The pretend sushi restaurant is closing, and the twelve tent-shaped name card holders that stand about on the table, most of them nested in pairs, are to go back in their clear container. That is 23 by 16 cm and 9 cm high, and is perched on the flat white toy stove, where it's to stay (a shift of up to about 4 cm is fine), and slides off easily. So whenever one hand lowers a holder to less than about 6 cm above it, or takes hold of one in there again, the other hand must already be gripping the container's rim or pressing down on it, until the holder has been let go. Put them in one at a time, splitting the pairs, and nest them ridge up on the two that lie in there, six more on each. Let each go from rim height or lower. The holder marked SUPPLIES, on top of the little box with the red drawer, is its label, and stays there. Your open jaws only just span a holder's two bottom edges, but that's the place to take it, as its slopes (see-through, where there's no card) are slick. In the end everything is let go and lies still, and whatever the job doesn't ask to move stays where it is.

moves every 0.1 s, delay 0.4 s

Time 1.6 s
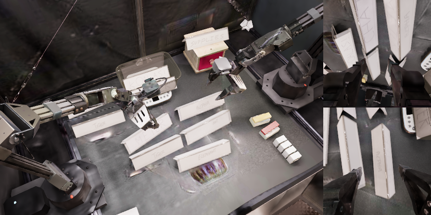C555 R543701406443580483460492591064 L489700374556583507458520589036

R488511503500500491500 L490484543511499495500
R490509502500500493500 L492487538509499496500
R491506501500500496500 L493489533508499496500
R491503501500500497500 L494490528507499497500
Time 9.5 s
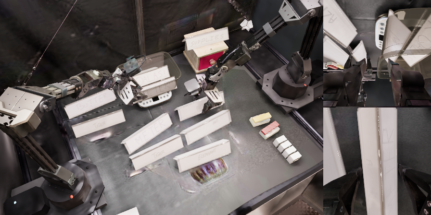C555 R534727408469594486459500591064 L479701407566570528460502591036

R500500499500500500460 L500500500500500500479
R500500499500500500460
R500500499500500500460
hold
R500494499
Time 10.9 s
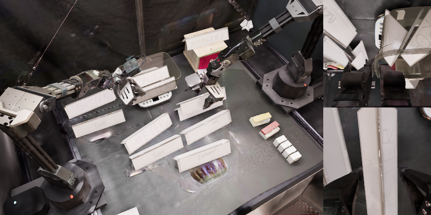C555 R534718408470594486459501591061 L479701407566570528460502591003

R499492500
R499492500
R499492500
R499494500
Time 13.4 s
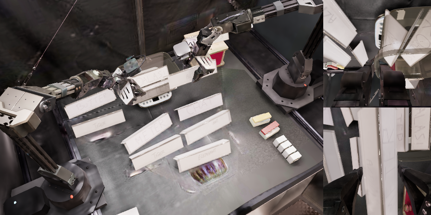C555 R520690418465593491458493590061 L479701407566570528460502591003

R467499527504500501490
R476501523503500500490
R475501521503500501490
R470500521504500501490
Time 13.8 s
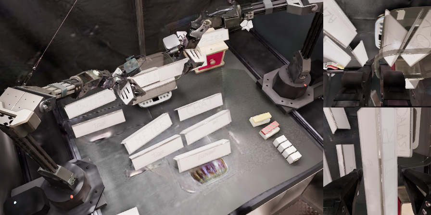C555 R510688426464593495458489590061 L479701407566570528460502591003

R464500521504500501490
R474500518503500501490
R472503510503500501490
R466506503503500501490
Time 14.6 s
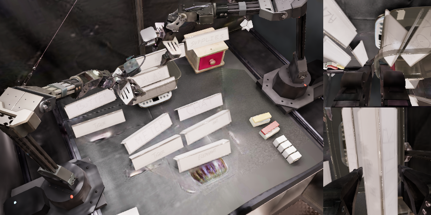C555 R490687437461592502458480589061 L479701407566570528460502591003

R483536497501500501490
R487524498
R492522498
R496522500
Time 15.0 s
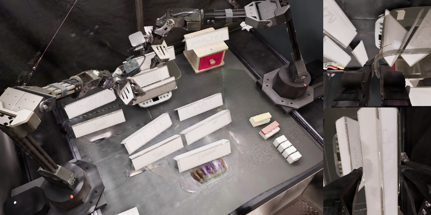C555 R481691436461592504458478588061 L479701407566570528460502591003

R498525502
R501526502
R502523503
R503520503
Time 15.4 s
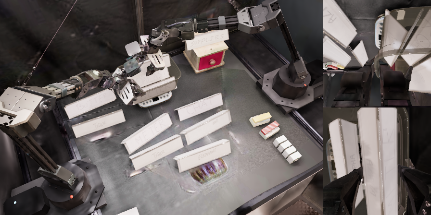C555 R476701435459591504458477588061 L479701407566570528460502591003

R502516504
R503515504
R503514505
R503514505
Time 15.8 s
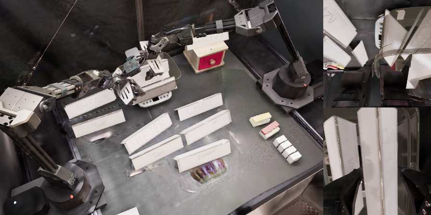C555 R476708435459591504458477588061 L479701407566570528460502591003

R503514505
R503512505
R503509506
R503506506
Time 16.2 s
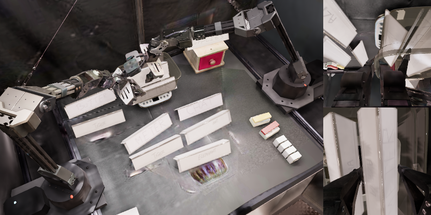C555 R476711435459591504458477588061 L479701407566570528460502591003

R503505506
R503504505
R503504505
R503504504
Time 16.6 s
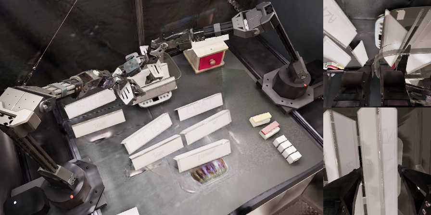C555 R475713435459591504458477588061 L479701407566570528460502591003

R502503502
hold
hold
hold
hold
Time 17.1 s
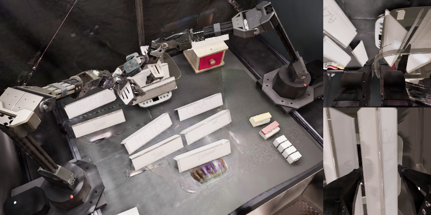C555 R476714436460591505458477588061 L479701407566570528460502591003

R500499499500500500514
hold
hold
hold
hold
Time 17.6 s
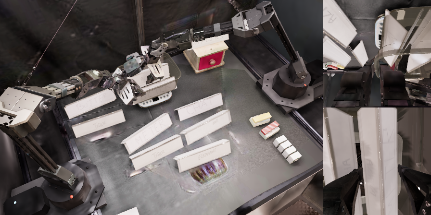C555 R476714437460591505458477588061 L479701407566570528460502591003

hold
hold
hold
R502488499
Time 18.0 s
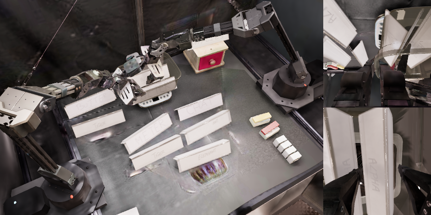C555 R476714437460591505458477588063 L479701407566570528460502591003

R504477499
R507458499
R508440498
R517434501499499503500
R525434503498499503500
R534454505497500501500
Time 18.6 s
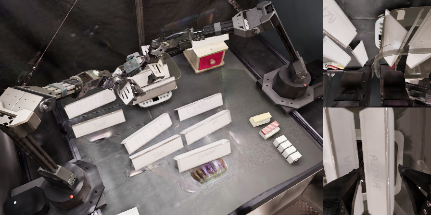C555 R479711437462593505458478588063 L479701407566570528460502591003

R540475506496501499500
R540488507496501499500
R538495497496501500500
R536498488496501500500
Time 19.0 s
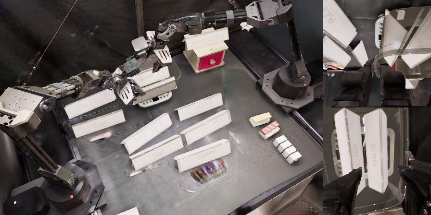C555 R485693436461592503458479588063 L479701407566570528460502591003

R535501481496500499500
R533502475496500499500
R532505472496500499500
R532505471496499499500
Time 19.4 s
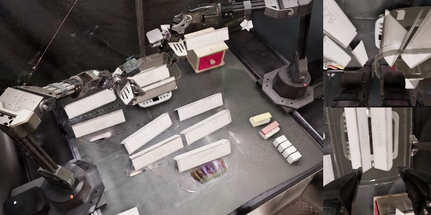C555 R500690437463593499459485590063 L479701407566570528460502591003

R530506471496499499500
R530508472496500499500
R530510471496500498500
R529514472496500498500
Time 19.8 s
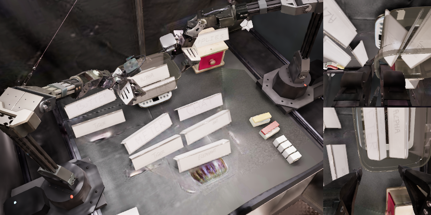C555 R511691429465593495459489591063 L479701407566570528460502591003

R528519473496500498500
R526521474496500498500
R522525479497500499500
R516527484497500499500
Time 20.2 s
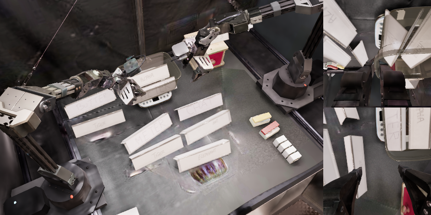C555 R522694420466594491459494591063 L479701407566570528460502591003

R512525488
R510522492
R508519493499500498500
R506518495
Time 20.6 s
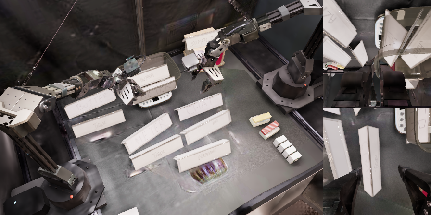C555 R530700412468594487459498591063 L479701407566570528460502591003

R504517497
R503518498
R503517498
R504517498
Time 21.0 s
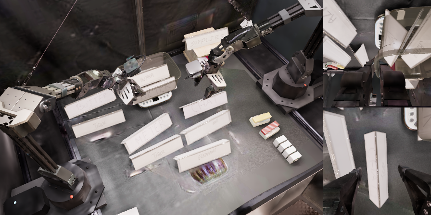C555 R533705409467593486460500592063 L479701407566570528460502591003

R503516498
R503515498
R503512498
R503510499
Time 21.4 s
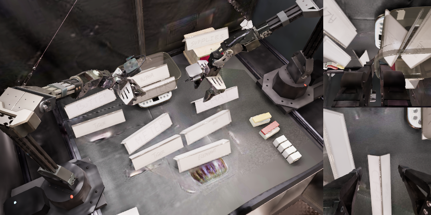C555 R533709409467593486460500592063 L479701407566570528460502591003

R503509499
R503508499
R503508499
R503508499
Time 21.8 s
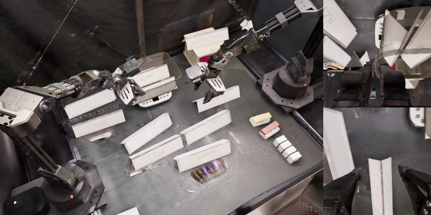C555 R533711408467593486460500592063 L479701407566570528460502591003

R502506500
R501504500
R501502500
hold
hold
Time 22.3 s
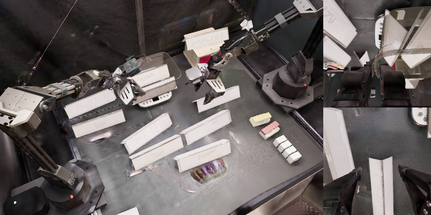C555 R534712408468594486460501592063 L479701407566570528460502591003

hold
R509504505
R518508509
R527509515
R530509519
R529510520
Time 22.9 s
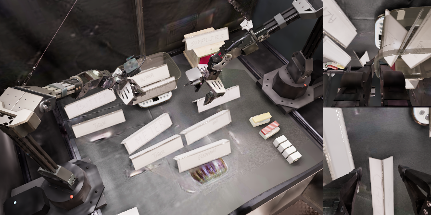C555 R534713408469594486460501591063 L479701407566570528460502591003

R525512517
R521513514
R517512511
R513510509
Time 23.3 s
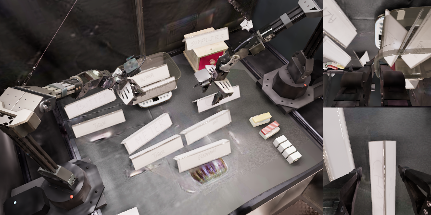C555 R544718412470594485458501591063 L479701407566570528460502591003

R510508508
R507505507
R503505505
R501506504
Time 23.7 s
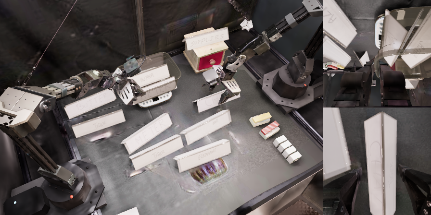C555 R552723416470594485458501591063 L479701407566570528460502591003

R501508503
R501509503
R502510503
R501508503
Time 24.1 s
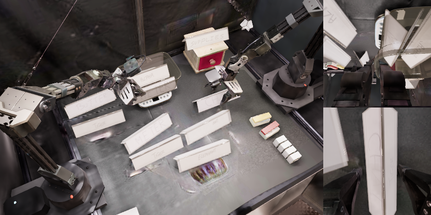C555 R553725417468594485459500591063 L479701407566570528460502591003

R501505503
R502503503
R502502503
R502502503
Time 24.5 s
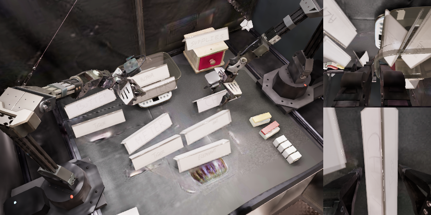C555 R553728417468594485459500591063 L479701407566570528460502591003

R502502503
R501501502
R501501501
hold
hold
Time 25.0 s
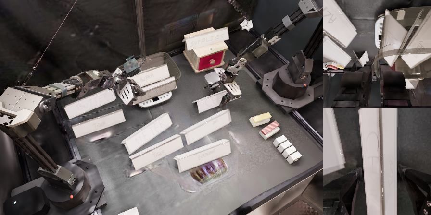C555 R553728418468594485459500591063 L479701407566570528460502591003

hold
R500501501499500500460
R501501500499500500460
R501500500500500500460
R501501500500500499460
R502501500500500499460
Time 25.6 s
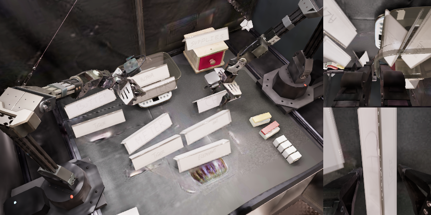C555 R553729418468594485459500591062 L479701407566570528460502591003

R501494500
R501487500
R500472500
R496458499
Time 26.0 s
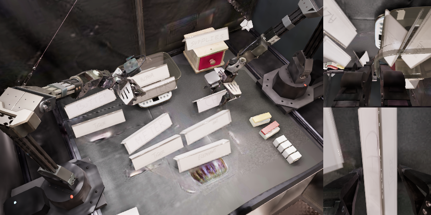C555 R553729418468594485459501591061 L479701407566570528460502591003

R490443500500499503490
R486434501500499504490
R477432505499499503490
R470434508498500502490
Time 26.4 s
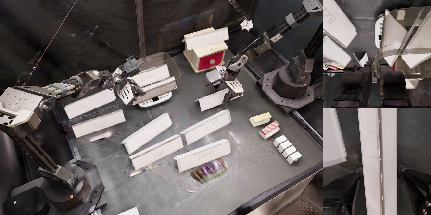C555 R555725418472595485460502592061 L479701407566570528460502591003

R464448512497500502490
R460459512497499502490
R459469512497499501490
R457477512496499501490
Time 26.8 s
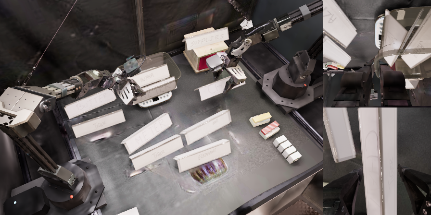C555 R552705419472595484459504591061 L479701407566570528460502591003

R456483512496500501490
R455486513496500501490
R468487508497499502490
R468489508497499502490
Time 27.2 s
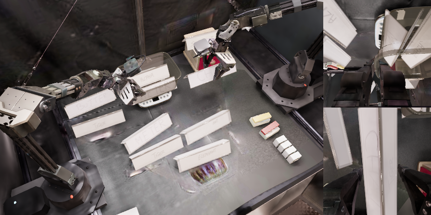C555 R540694424474594480459507591061 L479701407566570528460502591003

R462490508497499502490
R456490511496499502490
R469489508497499503490
R468488508497500503490
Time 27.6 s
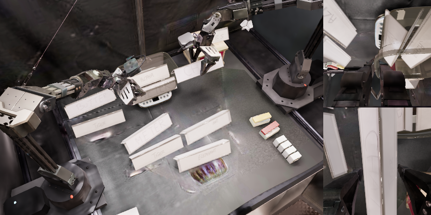C555 R528693428476594476459513590061 L479701407566570528460502591003

R461488508497499502490
R455488509497499502490
R468488505498499503490
R468486504498499503490
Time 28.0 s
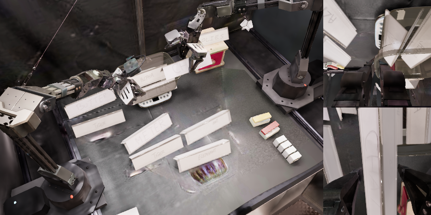C555 R517694432478593472460517590061 L479701407566570528460502591003

R461485503497499503490
R455484504497499502490
R468484502498500503490
R470482493498500504490
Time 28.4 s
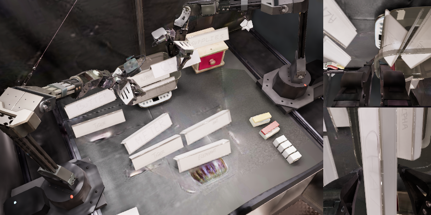C555 R506694435480593469459520589061 L479701407566570528460502591003

R465479484499500504490
R462479479499499504490
R472493472500498504490
R481506469500497504490
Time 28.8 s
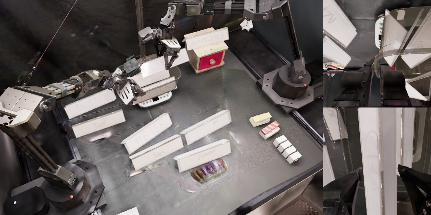C555 R496695436481592467459524588061 L479701407566570528460502591003

R486512471500498505490
R492515477500499504490
R497515482500499503490
R498510486500499504490
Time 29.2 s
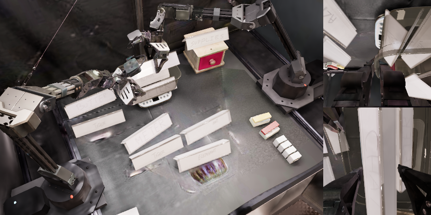C555 R487697431482592465460525588062 L479701407566570528460502591003

R498505489500499504490
R498500490500498504490
R498497489499498504490
R497495489499498504490
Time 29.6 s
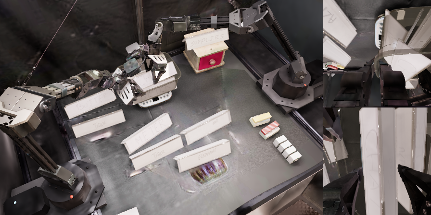C555 R485706426481592466460525588061 L479701407566570528460502591003

R497494490500499503490
R496494491500499503490
R497496491500498503490
R497496492500499503490
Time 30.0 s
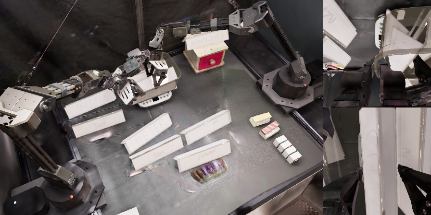C555 R486712424481592465460525588061 L479701407566570528460502591003

R498495493
R498493494
R498491494
R498490494
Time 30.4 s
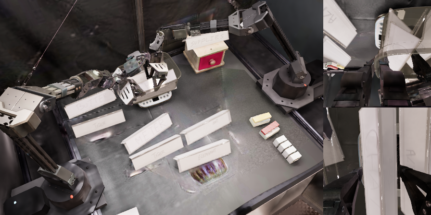C555 R486714424480592465460524588061 L479701407566570528460502591003

R498490494
R498490494
R498491494
R498491494
R498491495
R498492498
R498492501
R498492503
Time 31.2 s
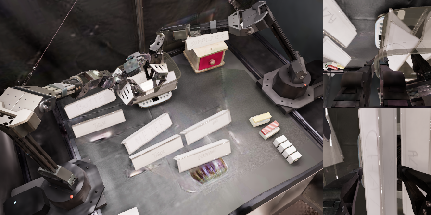C555 R486715423480592465460524588061 L479701407566570528460502591003

R498494503
R499496503
R499498503
R499499503
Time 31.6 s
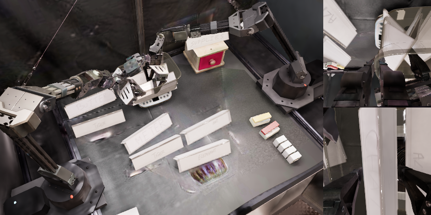C555 R486714421479591465458524588061 L479701407566570528460502591003

R499500502
hold
hold
hold
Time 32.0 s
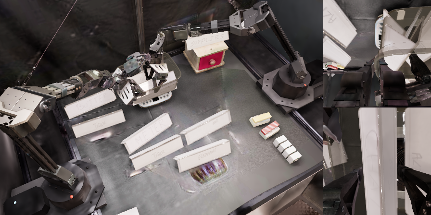C555 R486713421479591465458524588061 L479701407566570528460502591003

hold
hold
hold
R500500499500499500514
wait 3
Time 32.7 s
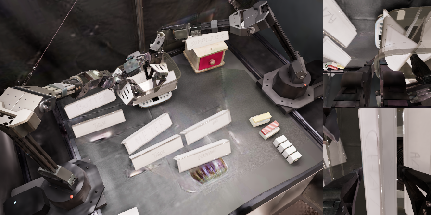C555 R485713422479591465459524588061 L479701407566570528460502591003

hold
hold
hold
hold
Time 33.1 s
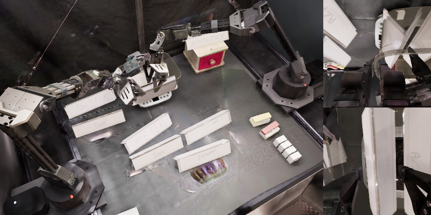C555 R485713422479591465458524588063 L479701407566570528460502591003

R501489503
R502479506
R504461512
R505446516
R517443512502501502500
R529446505503501502500
R537466493503500502500
